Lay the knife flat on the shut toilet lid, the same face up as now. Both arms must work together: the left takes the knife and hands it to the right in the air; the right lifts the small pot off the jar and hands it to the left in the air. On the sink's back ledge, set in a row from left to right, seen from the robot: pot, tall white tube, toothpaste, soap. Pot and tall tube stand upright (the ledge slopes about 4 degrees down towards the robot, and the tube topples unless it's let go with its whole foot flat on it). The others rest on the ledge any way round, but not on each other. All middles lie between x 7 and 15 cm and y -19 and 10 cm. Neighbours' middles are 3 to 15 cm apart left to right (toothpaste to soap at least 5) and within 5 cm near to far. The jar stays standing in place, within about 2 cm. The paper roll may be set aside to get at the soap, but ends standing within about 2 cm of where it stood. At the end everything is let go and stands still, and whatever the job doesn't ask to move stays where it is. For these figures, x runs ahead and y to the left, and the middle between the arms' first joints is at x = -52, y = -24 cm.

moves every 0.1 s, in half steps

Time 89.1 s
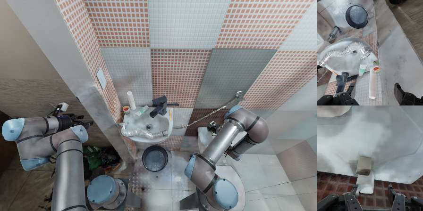C551 R636806426489574566401501483058 L398661354538571559415500553075

R500500500500500500500
R500500500
R497480496
R500476498
R502480500
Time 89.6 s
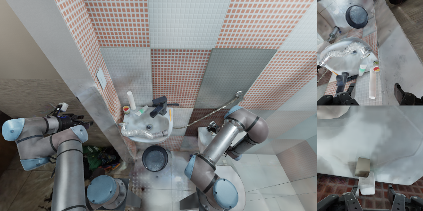C551 R636807425489574566401500483058 L398661354538571559415500553075

R502486500
R502490502
R502492502
R502494502
R502494502
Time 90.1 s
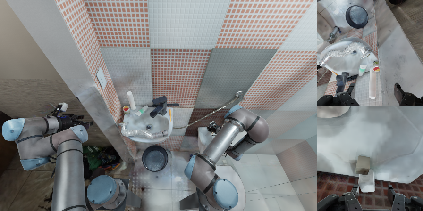C551 R636805425489574566401500483058 L398661354538571559415500553075

R502496502
hold
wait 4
R504502499
R508502501
R510506503
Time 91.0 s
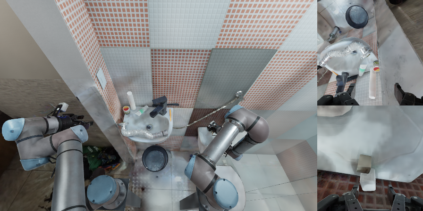C551 R636805425489574566401501483058 L398661354538571559415500553075

R511512505
R509520505
R503528504
R501528504
R498526502
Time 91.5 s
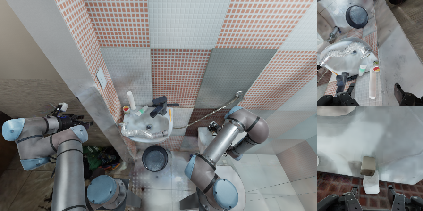C551 R638807426489574566401501483058 L398661354538571559415500553075

R498518502
R496514501
R496510501
R496508499
R496506499
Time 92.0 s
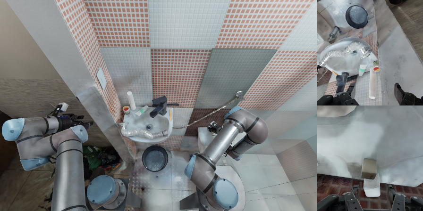C551 R638808427489574566401501483058 L398661354538571559415500553075

R496506499
R496504499
R496504499
hold
hold
hold
